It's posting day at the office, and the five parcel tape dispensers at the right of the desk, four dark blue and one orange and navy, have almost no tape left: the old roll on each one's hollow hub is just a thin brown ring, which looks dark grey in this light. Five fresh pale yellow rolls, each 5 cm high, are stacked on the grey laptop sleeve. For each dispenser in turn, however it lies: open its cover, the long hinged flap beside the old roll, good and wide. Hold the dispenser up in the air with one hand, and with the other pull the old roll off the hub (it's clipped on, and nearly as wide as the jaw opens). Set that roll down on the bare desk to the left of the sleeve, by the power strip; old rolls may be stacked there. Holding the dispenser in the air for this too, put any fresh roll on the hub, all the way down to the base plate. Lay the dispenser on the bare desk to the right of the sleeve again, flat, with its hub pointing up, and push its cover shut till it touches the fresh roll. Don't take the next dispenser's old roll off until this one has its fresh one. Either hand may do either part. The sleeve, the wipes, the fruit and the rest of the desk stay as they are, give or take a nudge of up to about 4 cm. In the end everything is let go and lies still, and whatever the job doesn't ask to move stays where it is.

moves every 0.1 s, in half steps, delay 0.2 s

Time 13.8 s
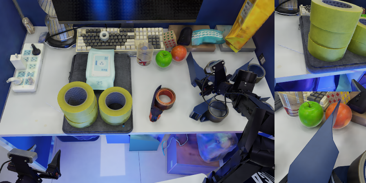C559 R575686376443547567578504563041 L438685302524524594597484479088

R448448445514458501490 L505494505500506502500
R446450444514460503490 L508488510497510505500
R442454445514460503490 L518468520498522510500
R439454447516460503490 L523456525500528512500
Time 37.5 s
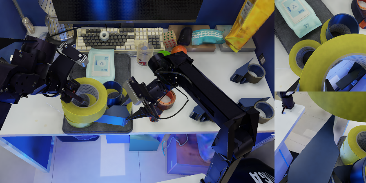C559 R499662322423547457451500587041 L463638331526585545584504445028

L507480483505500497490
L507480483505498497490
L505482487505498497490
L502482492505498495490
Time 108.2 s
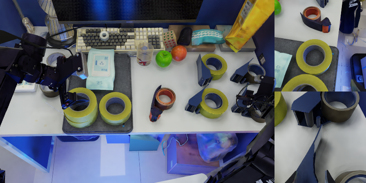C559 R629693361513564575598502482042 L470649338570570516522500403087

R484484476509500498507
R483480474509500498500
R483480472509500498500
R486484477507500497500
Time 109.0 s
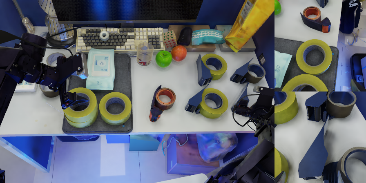C559 R623688351514557581598501482059 L470649338570570516522500403087

R493494493
R496504497
R496504499
hold
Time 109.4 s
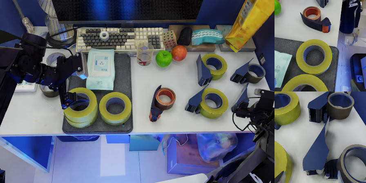C559 R622685348515555582598501482059 L470649338570570516522500403087

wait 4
R501524506500494500500
R501548515500490500500
R500560520500490500500
R502548523502492498500
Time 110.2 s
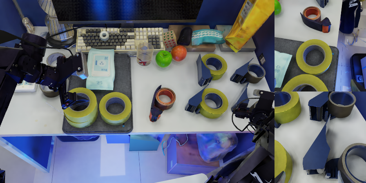C559 R622691349512556582599502484059 L470649338570570516522500403087

R502538521505494497500
R501518515505496497500
R501514515
R503514515
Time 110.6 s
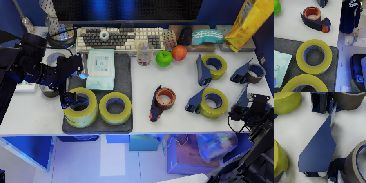C559 R622699352510555583599502487059 L470649338570570516522500403087

R502520513
R502514511
R504512511
R504512509
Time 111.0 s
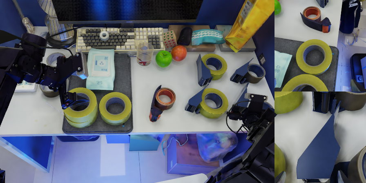C559 R622702354509554583599501489059 L470649338570570516522500403087

R506512509
R506510511
R506508509
R505502507500502500460
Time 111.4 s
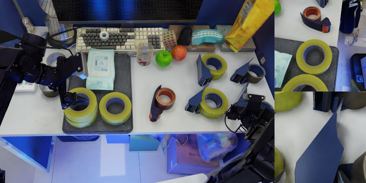C559 R622704356509555583599501489059 L470649338570570516522500403087

R505500503500502500460
R504502501500502500460
R502502500500500500460
R502502502500500500460
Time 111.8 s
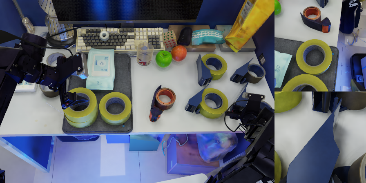C559 R623704356509554583599500489041 L470649338570570516522500403087

R500502500500500500460
hold
hold
hold
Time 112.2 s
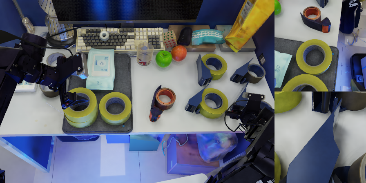C559 R623704357509554584599500489041 L470649338570570516522500403087

hold
R498490498502500500490
R498478498504500499490
R495456493515498499490
R498436491527494495490
R490426490526478495490
R479426492518464493490
R466434489509454494490
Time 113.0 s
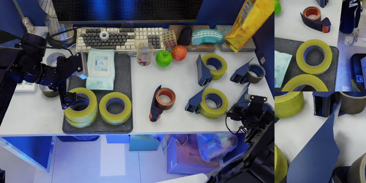C559 R622698354507547588600503491041 L470649338570570516522500403087

R458444485505452495490
R449452481505452495490
R442458482505452495490
R434462483507450497490
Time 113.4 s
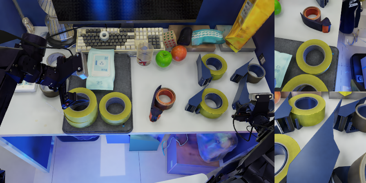C559 R616688351484545588599502517041 L470649338570570516522500403087

R430464482507450497490
R424468481509452498490
R418474479508452500490
R414478481508452500490
